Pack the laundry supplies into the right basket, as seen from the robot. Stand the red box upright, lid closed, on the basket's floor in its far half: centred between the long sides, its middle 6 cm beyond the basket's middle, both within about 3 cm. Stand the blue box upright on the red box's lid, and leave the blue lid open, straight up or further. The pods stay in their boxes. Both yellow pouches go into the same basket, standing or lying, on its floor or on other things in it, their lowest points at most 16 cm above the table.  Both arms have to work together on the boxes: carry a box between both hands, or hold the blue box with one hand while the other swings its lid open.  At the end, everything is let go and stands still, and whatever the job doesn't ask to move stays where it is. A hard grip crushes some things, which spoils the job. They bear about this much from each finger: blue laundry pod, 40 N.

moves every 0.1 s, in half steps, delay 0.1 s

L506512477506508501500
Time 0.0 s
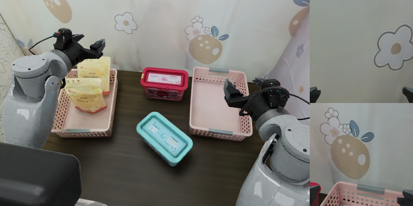C556 R560614345490526596600502510080e531640229 L444611393532524592594499467079e405639267

L512526451512514500500
L511540437513516502487
L513542435511516504487
L513542435511516504493
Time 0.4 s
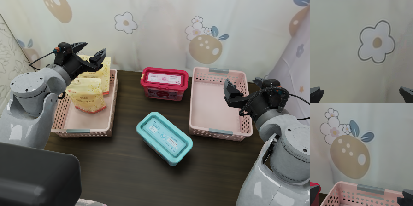C556 R560614345490526596600502510080e531640229 L447615383541515590591503458070e400640257

L507528458507510503500
L507530458505510505491
L515526445511514506491
L517538434509514506500
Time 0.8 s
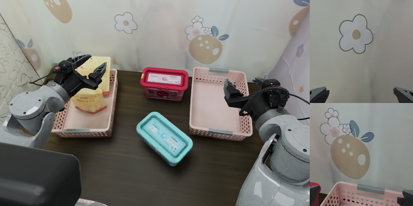C556 R560614345490526596600502510080e531640229 L449620373549510587586508450060e394638245

L511528457505508505500
L515528457505510505492
L521528444509512506492
L523538435508514509500
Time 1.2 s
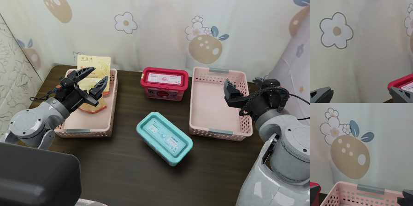C556 R560614345490526596600502510080e531640229 L452626363555506583582515445052e389634235

L515526457505510505500
L515524459505508507494
L523530445508510511494
L527536436506514511500
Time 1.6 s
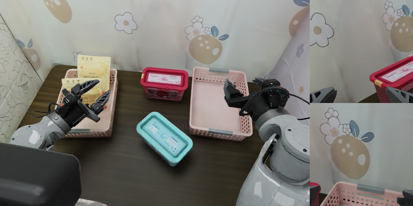C556 R560614345490526596600502510080e531640229 L456631353561504579576524440046e386630228

L519524458503510506500
L519524458503508508500
L527530446506510513500
L532534438506512513500
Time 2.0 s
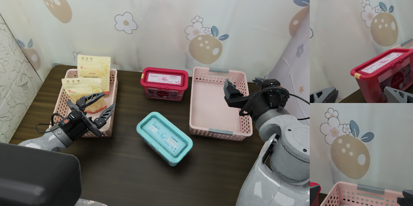C556 R560614345490526596600502510080e531640229 L460636343566505575570532436044e383626222

L521522460503508508500
L522524462501508508500
L530528450504512513500
L534534441505512515500
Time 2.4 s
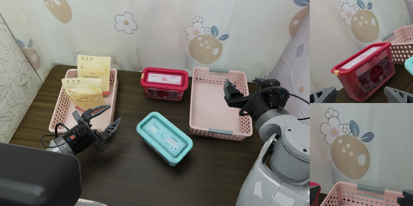C556 R560614345490526596600502510080e531640229 L465642334571508570563540433044e381623219

L524520461501508508500
L523520468499508508500
L525520469502508512500
L525520471502508510500
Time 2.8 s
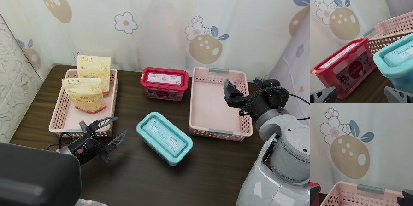C556 R560614345490526596600502510080e531640229 L471647326574513566555546430044e380621217

L520516476501508508500
L515514481501506508500
L514514485501504506500
L508508490
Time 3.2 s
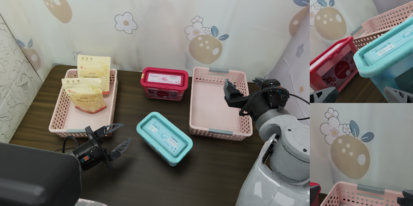C556 R560614345490526596600502510080e531640229 L475650321576516563548550428044e380621217

L507508495501502504500
L510510496501502506500
L512510498501504506500
L512510498499504504500
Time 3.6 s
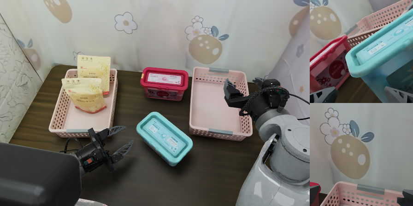C556 R560614345490526596600502510080e531640229 L476651320577518562546552428044e380621218

L510510498501504504500
L506506497
hold
hold
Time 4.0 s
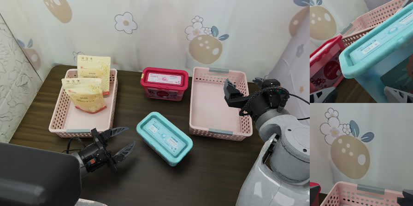C556 R560614345490526596600502510080e531640229 L478653320577520560543553427044e380622219

hold
L505496503498502502500
L510492508497502505500
L515490516
L519494517502502502500
L522500519
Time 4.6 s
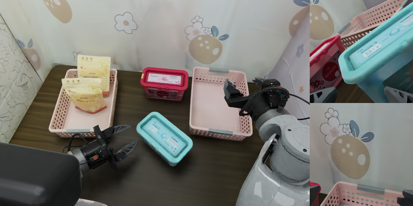C556 R560614345490526596600502510080e531640229 L480652322578522559541554426044e381624221

L522500521
L515500518
L510498512
L505492505
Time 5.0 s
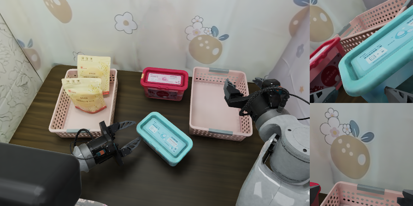C556 R560614345490526596600502510080e531640229 L483652325578522559540554426044e383627224

L502488502
L500484500
L498486498
L498488498
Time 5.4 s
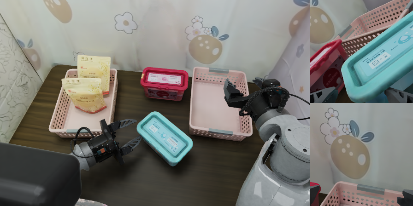C556 R560614345490526596600502510080e531640229 L484650326578522559540554426044e384628225

L498492498
L498490500
L498490500
L498488500
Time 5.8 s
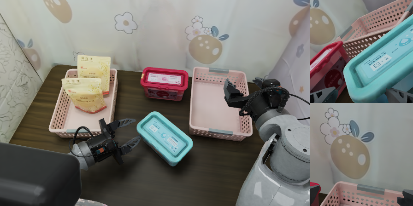C556 R560614345490526596600502510080e531640229 L484649325578523559540554426044e383627225

L498488498
L498486498
L498484498
L500474502
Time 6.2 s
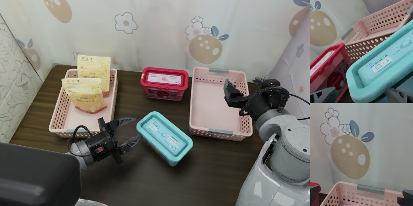C556 R560614345490526596600502510080e531640229 L483646325578522559540554426044e383627224

L503466504
L503474504
L500488502
hold
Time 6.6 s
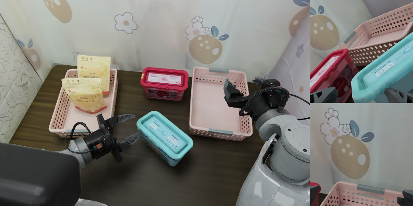C556 R560614345490526596600502510080e531640229 L484642325578522559540554426044e383627225

hold
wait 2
L498510502491496497500
L499518504483494497500
L501520508477494494500
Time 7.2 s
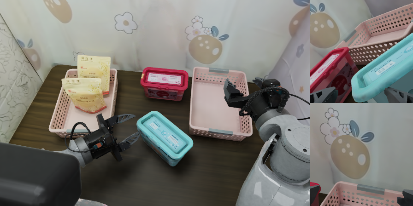C556 R560614345490526596600502510080e531640229 L483643326577524559542551425044e384628225

L502514510474492492500
L504510513474490492500
L509506515476492490500
L513508516476492488500
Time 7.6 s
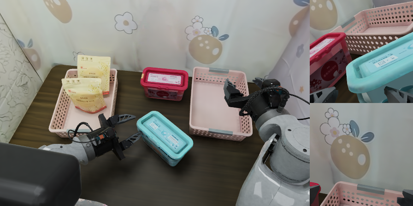C556 R560614345490526596600502510080e531640229 L484646327575531558549533419044e389630225

L511520516474490490500
L513520516474490490500
L517520515476490490500
L522522519476488492493
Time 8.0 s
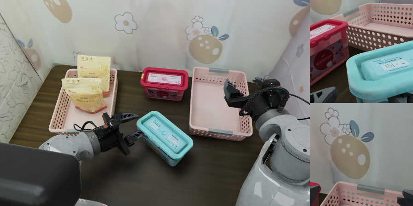C556 R560614345490526596600502510080e531640229 L487649330574537557556513418044e396634227

L525528518474488492493
L523520516484494493460
L519512513493498493462
L512508508491498494478
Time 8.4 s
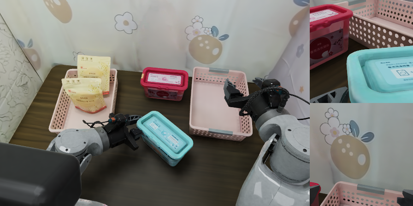C556 R560614345490526596600502510080e531640229 L491653334572541556561499421013e404637229

L507508505489498494500
L502510502488496492500
L500510500488496492500
L498510498484496491498
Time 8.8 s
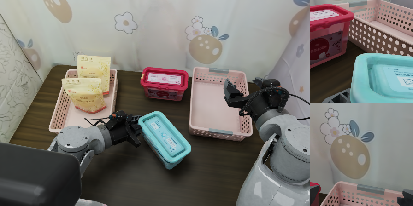C556 R560614345490526596600502510080e531640229 L492653335574539554562490422003e408638230

L498510498482496491498
L496504503484498493498
L495498505486500492498
L497482505493500495498
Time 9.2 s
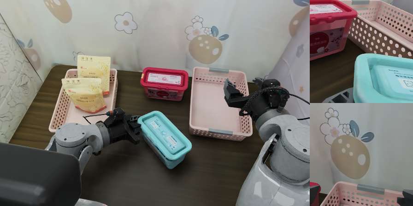C556 R560614345490526596600502510080e531640229 L492653335576540551562478425002e410638230

L498466502
L502444502
L504434501
L506454501
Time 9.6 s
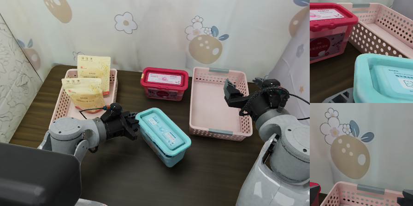C556 R560614345490526596600502510080e531640229 L491647335576542550563475426002e411639231

L504480501
L504496501
L504496501
L504496499
L502496500
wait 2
R483512507499500492500 L490484524506490497498
R466526514497500482500 L480470548510482496498
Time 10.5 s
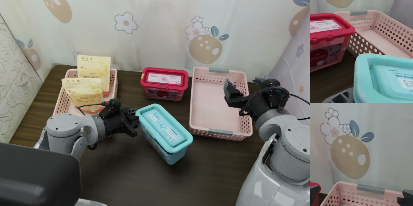C556 R560614346491526596600501509080e530640229 L491643336576540552563476426002e412639233

R448536517494498479486 L472464558510478496498
R444538516494498479486 L468462560510476496498
R442536516494498479493 L468464558510476496498
R440538515494498479487 L460468552508476497498
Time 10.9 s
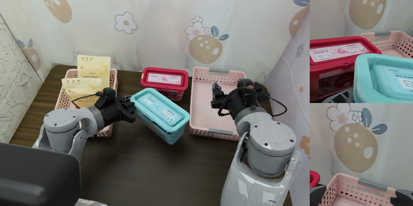C556 R552621349496530595598485509067e528640225 L485636348567534566574478436002e418640233

R434540516496496476488 L451474545504474499498
R435540513494498479493 L450476539502474500498
R435540511495498481489 L448480527500476502498
R458524505496498489490e484500493 L466490512500486502498e504500497
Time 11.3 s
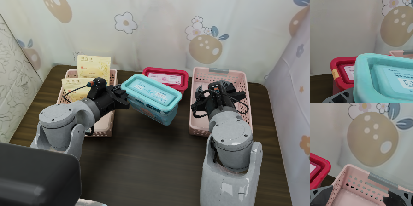C556 R541628352502534594594468509052e526640222 L476631357554532578584479450002e424639234

R456528504496498489495 L461492509498486502498
R450534507497502482500 L447494511496480503498
R458528505496498490500 L463492509498486502498
R480512501e494500499 L488498500e492502499
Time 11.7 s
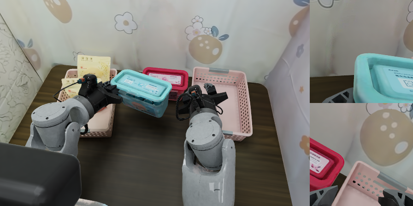C556 R533633354506535593590458510045e523640221 L468629359545534583589480460002e426639233

R482516501499502492500 L478498500498492502498
R470526505498504488500 L464498500497488505498
R470522503e489500498 L474498501498492502498e494500499
R478518502497500496500 L476498502498492502498
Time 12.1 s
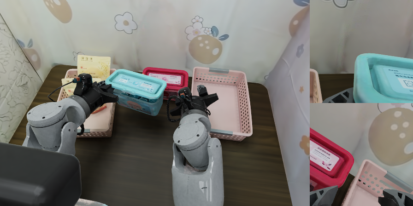C556 R528637354509536593588454509045e521640221 L463629359539536585592481466002e426639233

R480520501499500492500 L474500501497490505498
R476522500497500494500 L474498501498490502498
R484514501 L484498501
R490512504500500498500 L484500501498496502498
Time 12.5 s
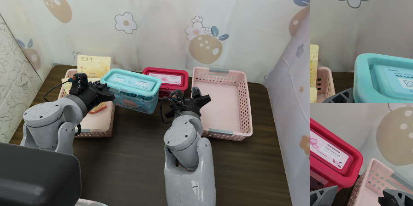C556 R525640355511537592586450510045e519640221 L458629359534538586594482471002e427639232

R495512507499502496500e480502503 L484498501498496502498
R495514507e479502506 L484496503498494502498
R493510507 L486498500498494502498
R497508507500500498500 L488496500
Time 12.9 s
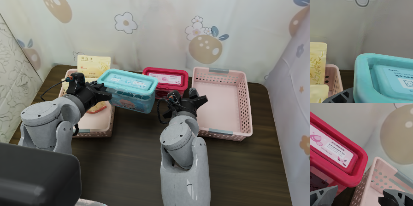C556 R524642356512537592585449509045e517640221 L456629359530540586595482475002e427639233

R497504507e495500505 L494498501e485504505
R495506507 L492500501498498502498
R497504505 L492500501
L496496501
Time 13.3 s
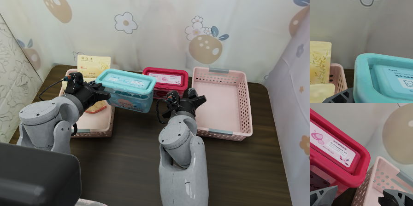C556 R523644357513537592585448509045e516640222 L454629359529541586596483476002e426639233

hold
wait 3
R500518510506500499500
R500536520514500498500
R505550526512502500500
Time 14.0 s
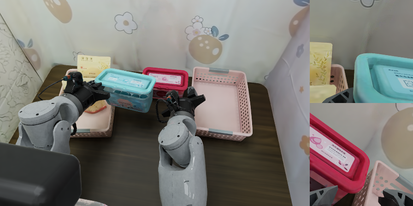C556 R523645359513532594584447507045e515640222 L454629359529541587596483476002e426639234

R505550530508502501500
R506528532
R507512529
R506498523
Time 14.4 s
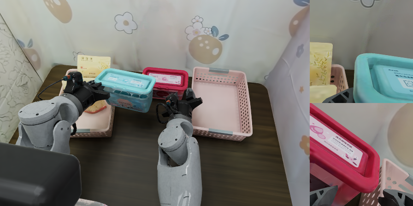C556 R524652365514527595584446503045e513641224 L454629359529541587596483476002e426639234

R505498515
R503492508
R502488502
R502486500
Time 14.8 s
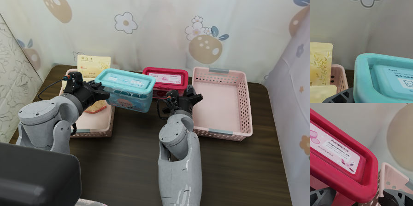C556 R524651368514527595584446503045e513641228 L454629359529541587596483476002e426639234

R502488498
R500488498
R499490496
R500490498
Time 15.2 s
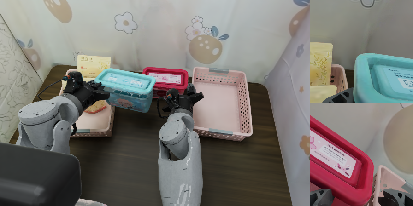C556 R524649367514527595584447503045e513641228 L454629359529541587596483476002e426639234

R502492498
R502492498
R502490498
R502488498
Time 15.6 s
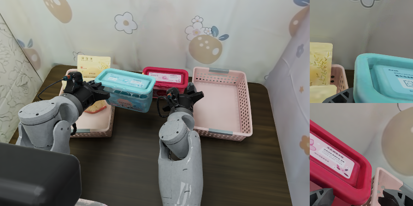C556 R524648367514527595584447503045e513641228 L454629359529541587596483476002e426639234

R502484498
R500472500
R501462504
R501472504
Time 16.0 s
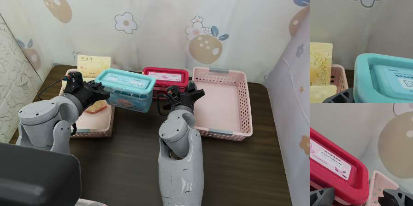C556 R524643367514528595585447503045e514641228 L454629359529541587596483476002e426639234

R500488502
hold
hold
hold
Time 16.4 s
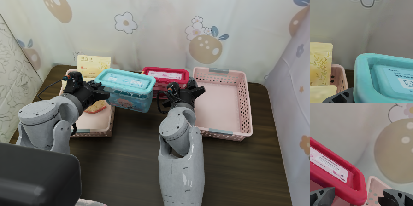C556 R524641367514527595584446503045e514641229 L454629359529541587596483476002e426639234

R504510501500500502500
R507520505503502506500
R509522506499506516500
R505522505493508528500
R506512513495510531500
